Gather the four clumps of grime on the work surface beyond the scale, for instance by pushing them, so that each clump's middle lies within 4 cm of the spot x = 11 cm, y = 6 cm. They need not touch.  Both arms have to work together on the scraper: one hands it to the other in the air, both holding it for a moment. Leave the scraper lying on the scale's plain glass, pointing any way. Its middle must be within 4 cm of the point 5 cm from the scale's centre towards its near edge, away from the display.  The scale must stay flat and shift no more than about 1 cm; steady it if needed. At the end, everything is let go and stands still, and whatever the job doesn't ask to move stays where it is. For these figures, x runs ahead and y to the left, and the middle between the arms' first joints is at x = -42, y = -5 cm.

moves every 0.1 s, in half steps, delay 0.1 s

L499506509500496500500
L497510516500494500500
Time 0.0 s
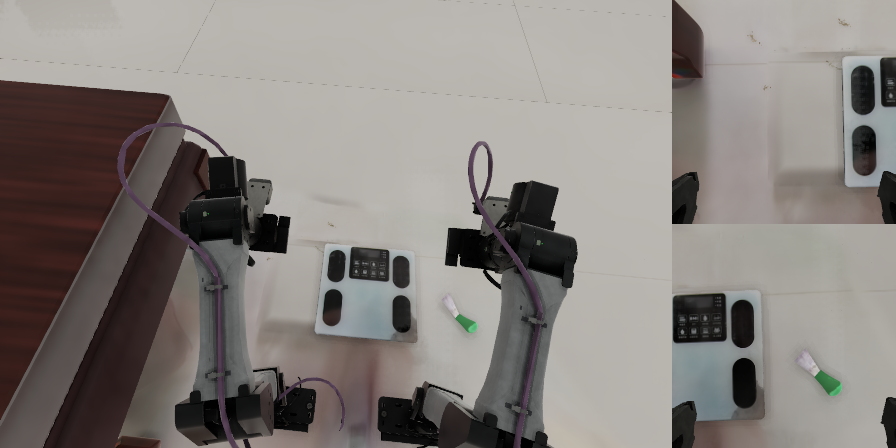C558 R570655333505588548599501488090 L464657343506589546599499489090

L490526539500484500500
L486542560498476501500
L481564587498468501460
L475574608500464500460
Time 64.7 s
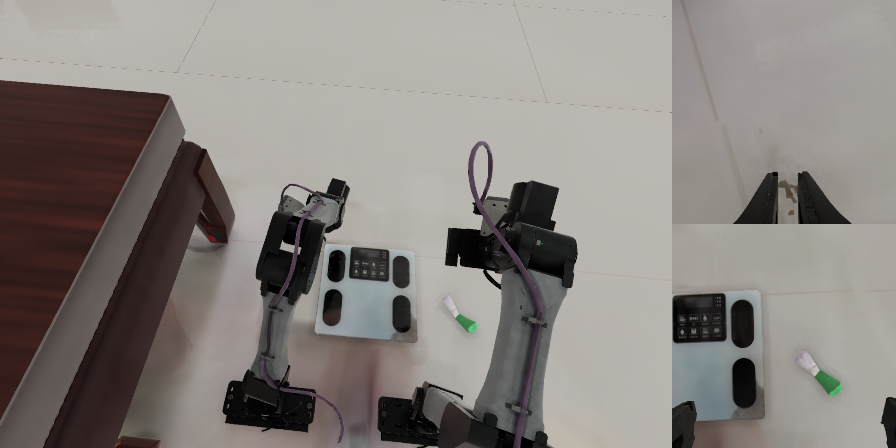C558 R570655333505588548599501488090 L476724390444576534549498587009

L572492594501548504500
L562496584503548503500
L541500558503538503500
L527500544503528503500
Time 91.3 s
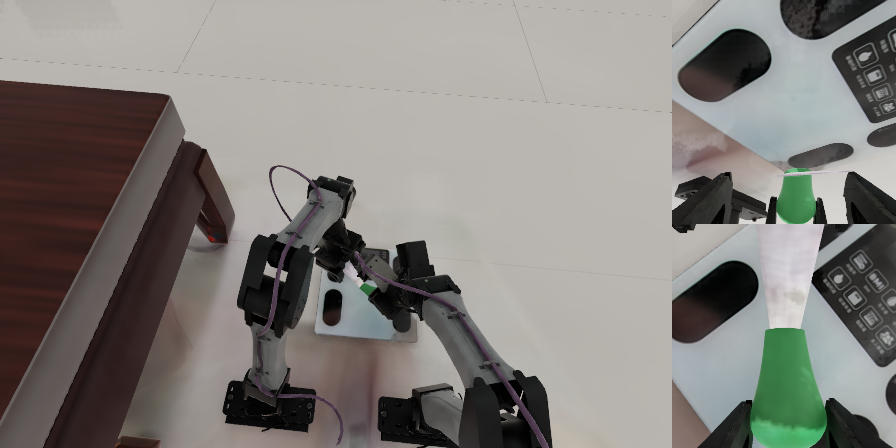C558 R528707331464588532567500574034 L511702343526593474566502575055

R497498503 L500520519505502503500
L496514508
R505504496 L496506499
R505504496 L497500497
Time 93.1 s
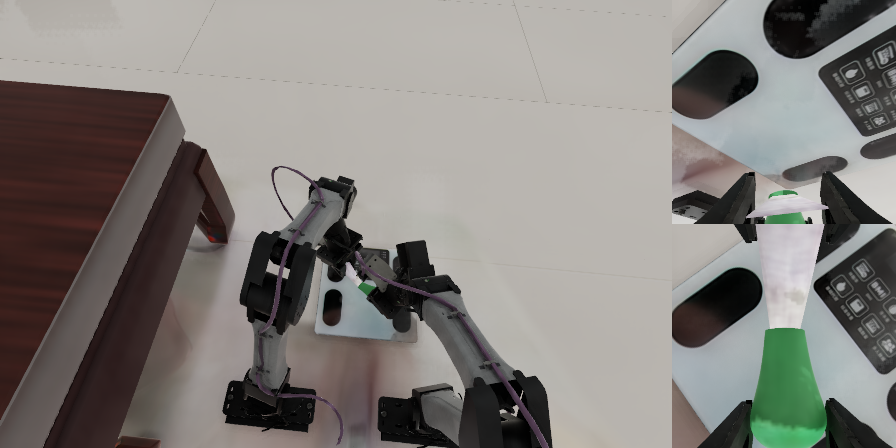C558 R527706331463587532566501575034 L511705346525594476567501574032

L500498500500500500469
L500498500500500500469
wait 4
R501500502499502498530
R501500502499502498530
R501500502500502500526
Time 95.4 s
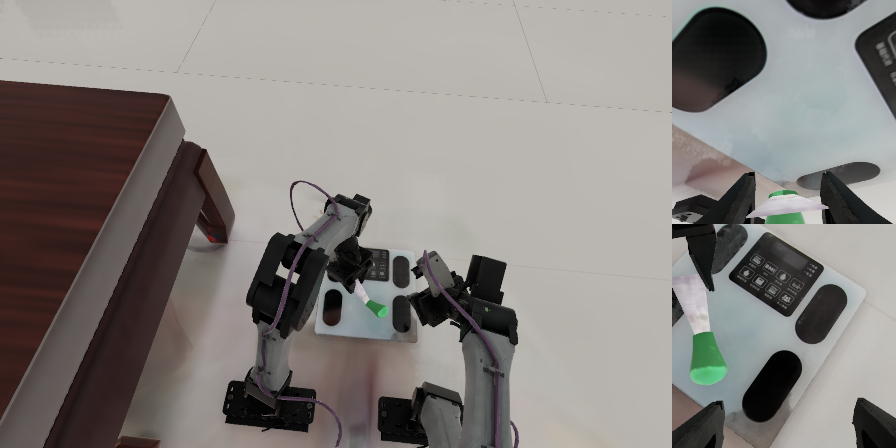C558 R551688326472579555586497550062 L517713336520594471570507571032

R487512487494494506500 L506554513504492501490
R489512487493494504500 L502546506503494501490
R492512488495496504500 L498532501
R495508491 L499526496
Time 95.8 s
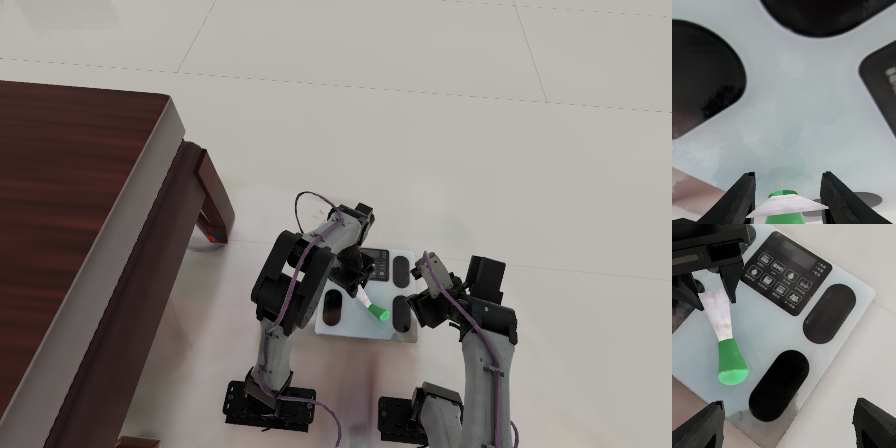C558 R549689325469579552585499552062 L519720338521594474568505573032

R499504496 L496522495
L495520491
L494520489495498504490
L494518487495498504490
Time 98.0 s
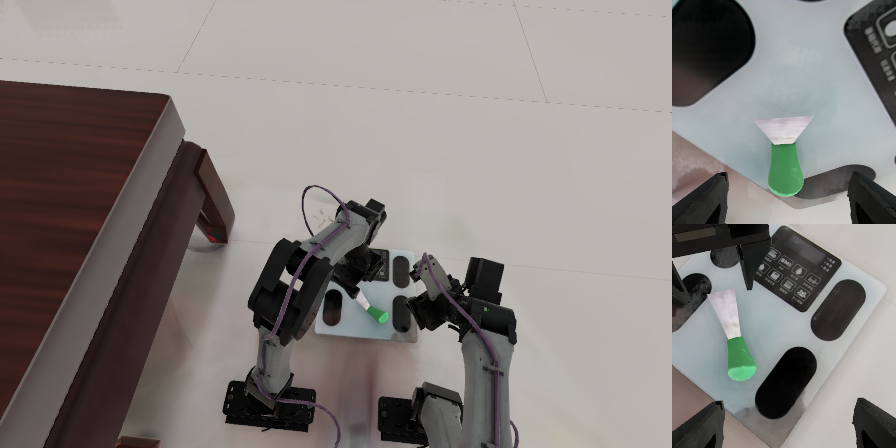C558 R549690324468580551585501553062 L524704335513598486570501571059

L491432486531490530500
L476472498516486522500
L475486508510486511500
L484484510508490506500
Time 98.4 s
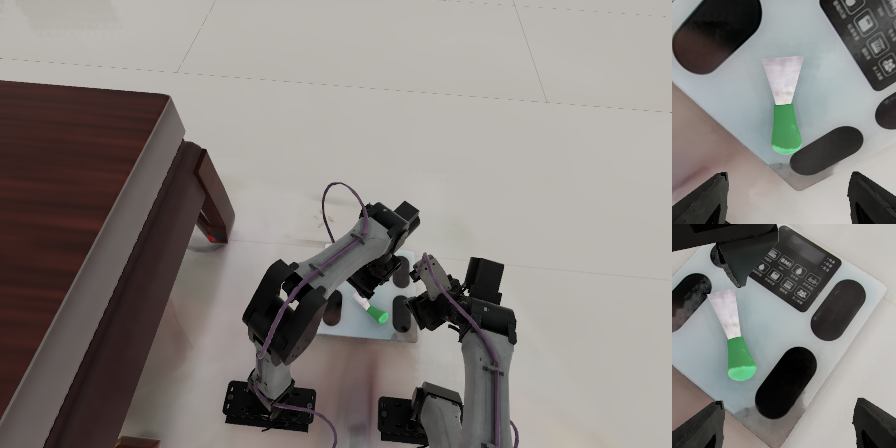C558 R549690324468580551585501553062 L524697332501600496570502572059

L491484510507494502500
L492484509506496500500
L496484508506496498500
L498486507506498498500
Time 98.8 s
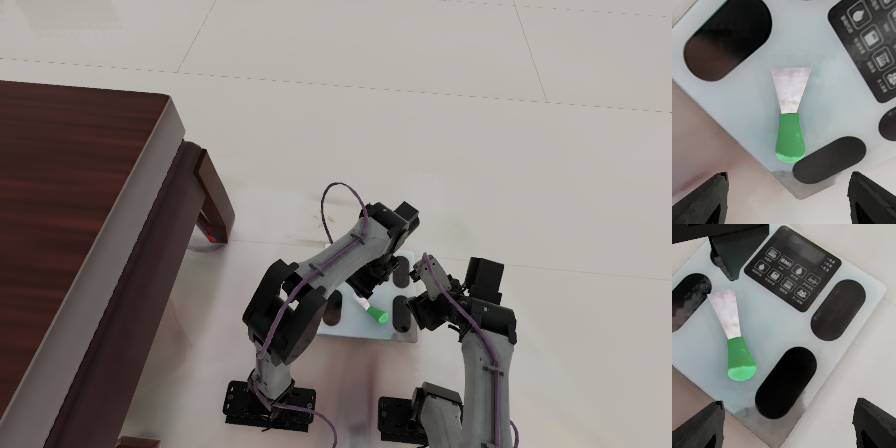C558 R549690324468580551585501553062 L523697333498600497568503573059

L502486506505498496500
L501492504
hold
hold
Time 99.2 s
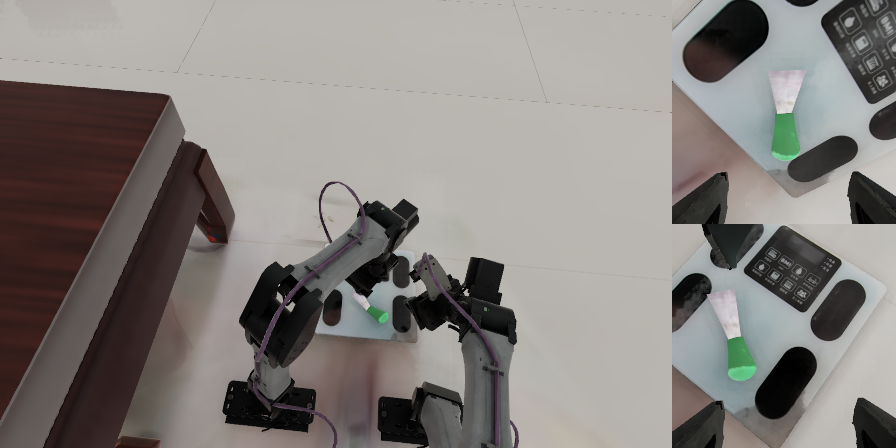C558 R549690324468579551585500553062 L522695333500600500567500574059

hold
hold
hold
hold
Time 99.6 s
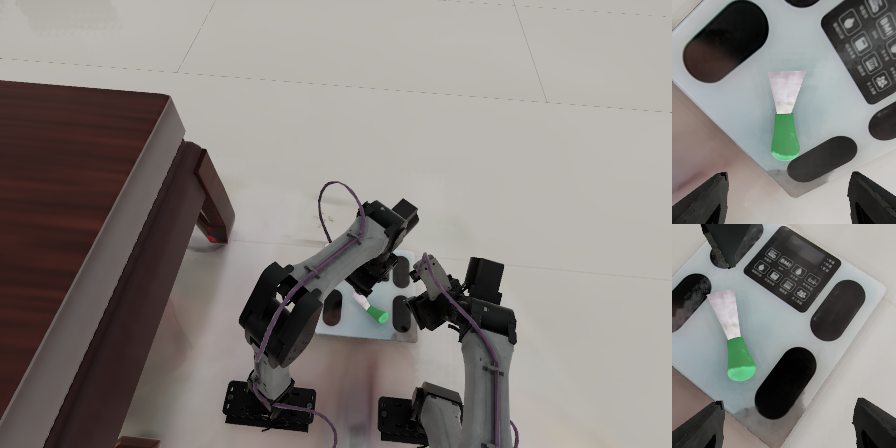C558 R549690324468579551585500553062 L522695333500600500567500574059

hold
hold
hold
hold
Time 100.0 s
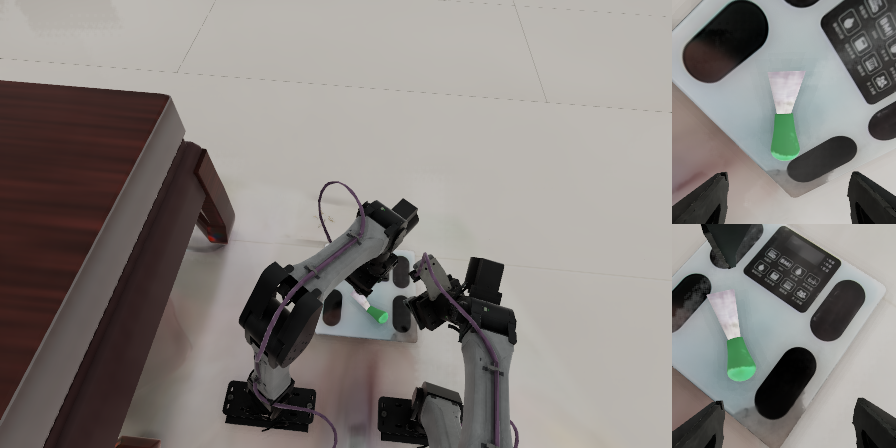C558 R549690324468579551585500553062 L522695333500600500567500574059

hold
hold
hold
hold
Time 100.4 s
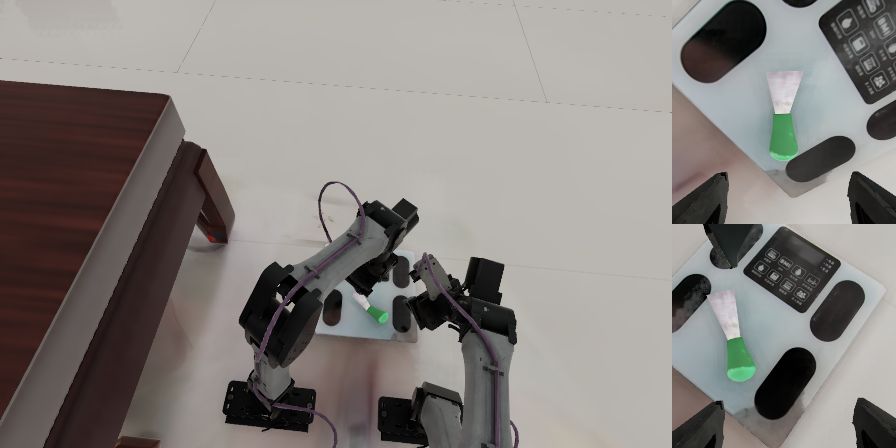C558 R549690324468579551585500553062 L523695334500600500567500574059

done
